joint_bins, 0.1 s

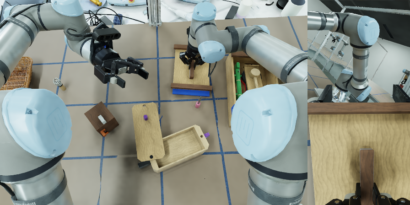R joints 96 -48 77 -121 -90 13, 709 -164 33, -1 0 -100, -13 -99 0, 19. L joints -89 -132 -64 -176 45 158, 461 57 340, -68 -72 16, -57 65 50, 88. Camera 174 -3 817, 41 3 -91, -3 -100 -4

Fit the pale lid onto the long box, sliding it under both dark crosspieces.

128 125 125 134 128 128 1 128 128 128 128 128 128 255
